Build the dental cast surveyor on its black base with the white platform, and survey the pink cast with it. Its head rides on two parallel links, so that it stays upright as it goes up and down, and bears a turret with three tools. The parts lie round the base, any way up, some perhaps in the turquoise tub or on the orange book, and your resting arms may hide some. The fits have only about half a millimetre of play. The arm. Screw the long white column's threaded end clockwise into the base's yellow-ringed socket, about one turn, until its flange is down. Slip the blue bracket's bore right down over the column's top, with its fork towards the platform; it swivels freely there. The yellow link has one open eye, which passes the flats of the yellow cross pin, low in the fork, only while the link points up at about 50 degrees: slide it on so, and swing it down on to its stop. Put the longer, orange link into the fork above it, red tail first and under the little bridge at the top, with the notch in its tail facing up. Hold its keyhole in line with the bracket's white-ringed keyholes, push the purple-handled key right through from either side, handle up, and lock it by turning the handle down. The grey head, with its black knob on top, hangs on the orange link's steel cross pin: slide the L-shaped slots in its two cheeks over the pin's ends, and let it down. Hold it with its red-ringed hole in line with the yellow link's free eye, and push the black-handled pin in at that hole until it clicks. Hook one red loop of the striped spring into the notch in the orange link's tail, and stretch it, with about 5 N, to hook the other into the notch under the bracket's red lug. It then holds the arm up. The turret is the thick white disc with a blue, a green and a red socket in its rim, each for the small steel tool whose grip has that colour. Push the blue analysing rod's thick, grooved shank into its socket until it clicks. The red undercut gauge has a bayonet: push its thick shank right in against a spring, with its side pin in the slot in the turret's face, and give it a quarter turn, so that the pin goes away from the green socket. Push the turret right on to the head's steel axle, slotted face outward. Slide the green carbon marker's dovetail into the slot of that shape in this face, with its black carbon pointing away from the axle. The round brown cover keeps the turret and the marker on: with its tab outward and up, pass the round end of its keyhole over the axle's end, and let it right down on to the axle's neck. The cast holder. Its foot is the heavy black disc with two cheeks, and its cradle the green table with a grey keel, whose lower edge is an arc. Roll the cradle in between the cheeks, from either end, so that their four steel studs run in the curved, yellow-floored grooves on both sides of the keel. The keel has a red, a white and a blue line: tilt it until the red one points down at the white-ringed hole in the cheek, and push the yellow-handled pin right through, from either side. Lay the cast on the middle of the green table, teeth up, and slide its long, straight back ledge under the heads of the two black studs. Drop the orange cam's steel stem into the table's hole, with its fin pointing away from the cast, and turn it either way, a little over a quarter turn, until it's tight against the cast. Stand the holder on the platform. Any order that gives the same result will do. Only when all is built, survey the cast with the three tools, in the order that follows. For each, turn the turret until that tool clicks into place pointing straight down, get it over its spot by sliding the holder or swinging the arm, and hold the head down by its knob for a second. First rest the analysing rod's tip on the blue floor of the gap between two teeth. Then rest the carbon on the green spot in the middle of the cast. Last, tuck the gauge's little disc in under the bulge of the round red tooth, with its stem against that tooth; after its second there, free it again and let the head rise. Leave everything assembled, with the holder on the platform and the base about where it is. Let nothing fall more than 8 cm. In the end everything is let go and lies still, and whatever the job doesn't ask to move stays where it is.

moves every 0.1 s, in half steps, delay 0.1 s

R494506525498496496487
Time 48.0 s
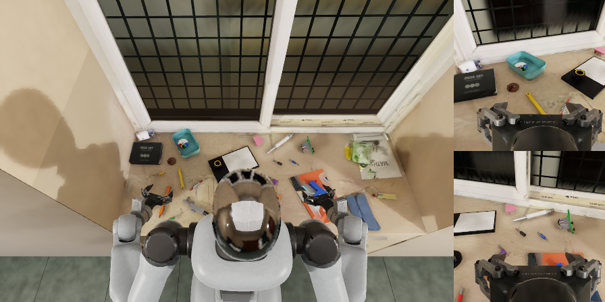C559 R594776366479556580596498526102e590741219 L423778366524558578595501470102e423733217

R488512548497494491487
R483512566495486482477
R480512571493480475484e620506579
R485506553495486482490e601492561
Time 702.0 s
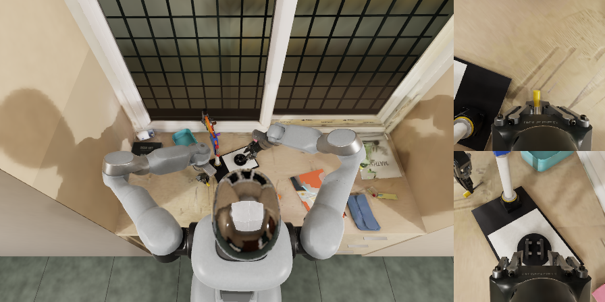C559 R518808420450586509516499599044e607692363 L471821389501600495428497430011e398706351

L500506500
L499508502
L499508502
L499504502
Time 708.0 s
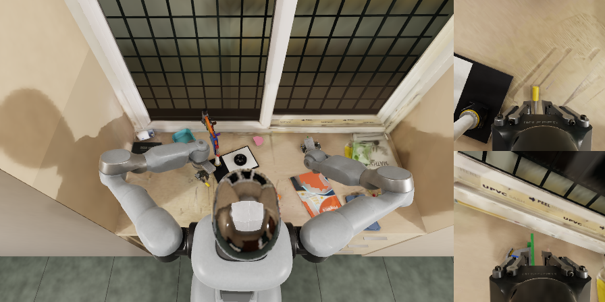C559 R612803443522565573591460508022e641700329 L471815389501600495429497430019e397702351

R497508500
hold
R494500501
R494500501
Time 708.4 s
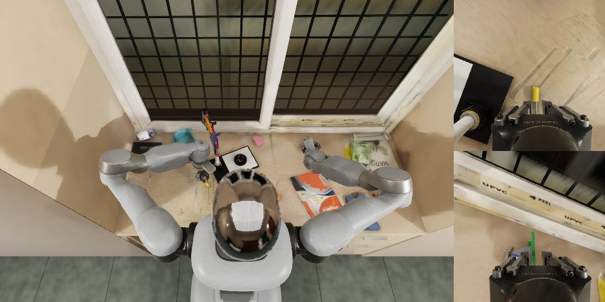C559 R613805443522565573591460508022e641701329 L471815389501600495428497430019e397702351

R494500501
R496500502
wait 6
R502506504
R504512508499500502500
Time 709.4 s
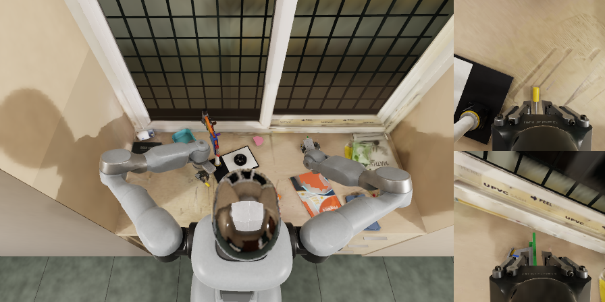C559 R612805444522565573591460508022e641701329 L471815389501600495428497430019e397702351

R505516511
R508514510
R506516509
R506514509
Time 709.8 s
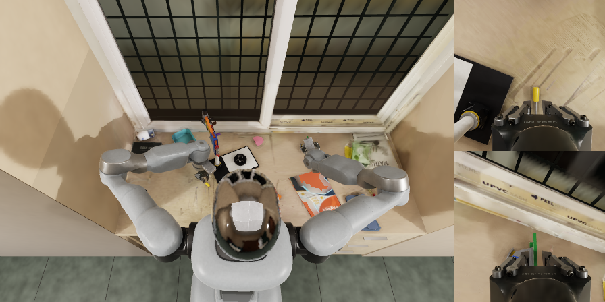C559 R613807446521565573592461509022e640702331 L471815389501600495428497430019e397702351

R504512508
R505512506
R505512506
R505512506
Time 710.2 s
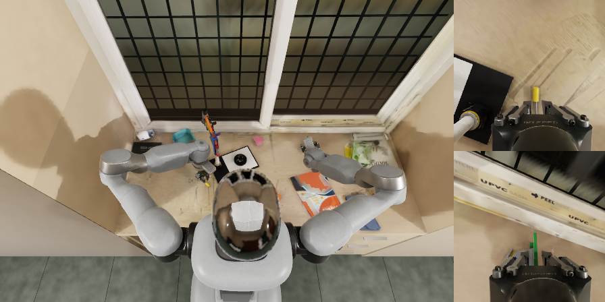C559 R613810447521565573592461509022e639704333 L471815389501600495428497430019e397702351

R504510505
R502506501
hold
hold
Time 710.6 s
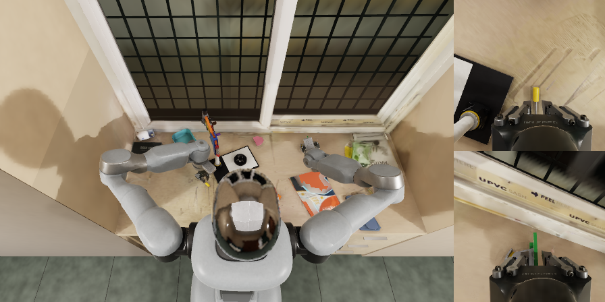C559 R614811448521565573592461509022e638704333 L471815389501600495428497430019e397702351

hold
R501502498499500502478
R501502498499500502478
R503500500500500500487
R503500500500500500495
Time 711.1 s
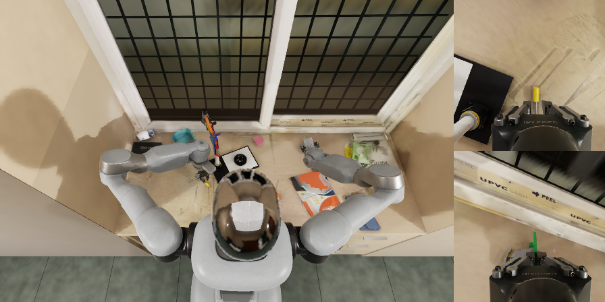C559 R614811448521566573592461509006e638704333 L471815389501600495428497430019e397702351

R503500500500500500495
R503500500500500500495
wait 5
R501472498 L508476503503500500500
R501444498 L518454505504498498500
R487414501503496500495 L528422509509496491500
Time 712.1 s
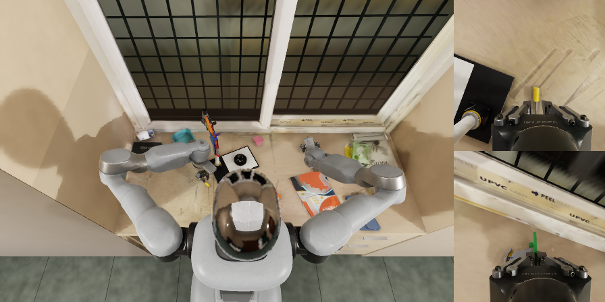C559 R614811447520566572592461510006e639704333 L471814389501600495428497430019e397701351

R471404499506490499495 L530406509514496488500
R442408489512478496495e527484451 L531392507520494482500
R422418479516470494495e527494448 L535388502522494479500
R420446471512472496495 L529404501521494480500e456494447
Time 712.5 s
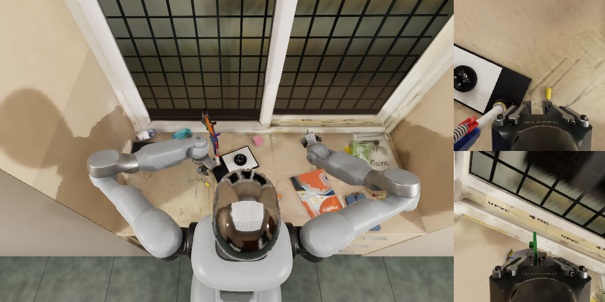C559 R607791446515561578589457517006e644698325 L478794392511599507433513427019e390695345

R431462476509476497495 L527420499518496481500e464504453
R438464481511478495495 L522428496517496483500
R461476490507486497495 L514454498511498491500
R458478487508486499495 L516452499512496489500
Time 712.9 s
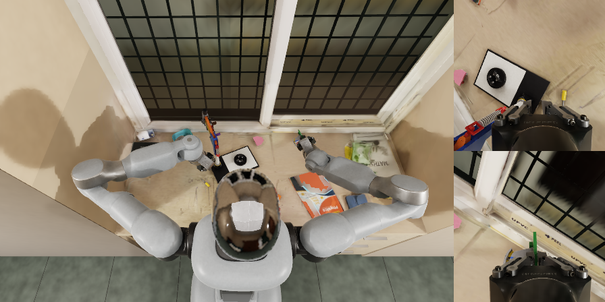C559 R595784441503555583584453528006e646697319 L482778392522595520438530428019e383694336

R447472485511480495495 L518440505516494484500
R439472479509478497495 L519430504519494484500
R436470480509476497495e507508480 L520432502519494484500
R434470479512476496495e507510480 L523430502520494482500e480510459
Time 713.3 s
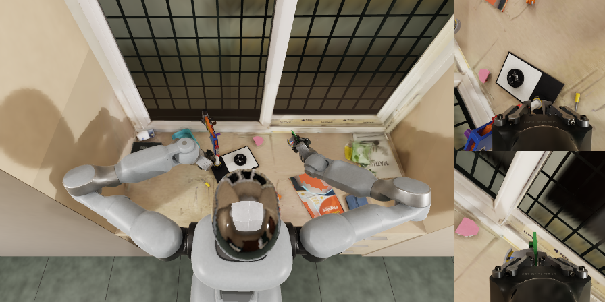C559 R584779437493550586578448536006e647696316 L486766393531590531445544429019e379693330

R439476479511480495495 L521436505519494484500e482512463
R437476478511478495495 L521442505517496483500
R433474477511476495495 L523442506518494481500
R439476479509478497495 L520446507519494484500
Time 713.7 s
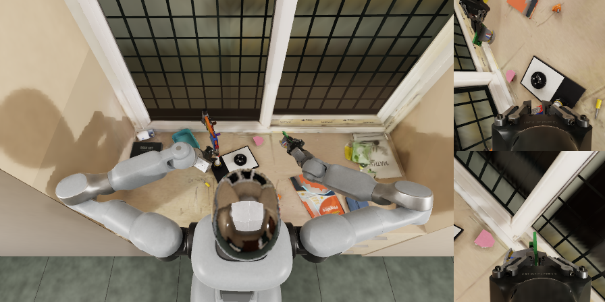C559 R572775432481544588569442544006e648697314 L490753395540580545455559434019e376695324

R436474480511478495495 L526452508519494484500
R434474479511476495495 L530454516519494484500
R433476477509478497495e501512496 L529460515516494484500
R434476479512478496495e500516497 L533482526512496486500
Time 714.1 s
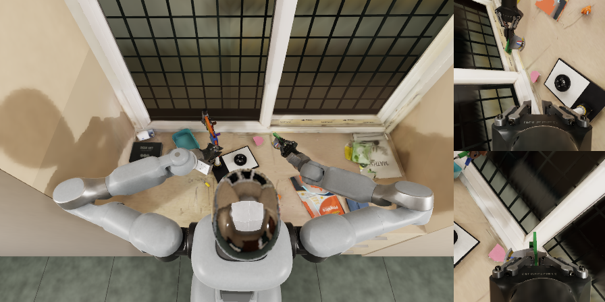C559 R560770427468538587559436550006e648697314 L495743398546568557466573441019e375696322

R431476476512478496495 L539504535510498490500
R433476477509478497495 L537514541507496493500
R427474478509476497495 L529522535e524534539
R427474478511476495495 L524528532e523532533
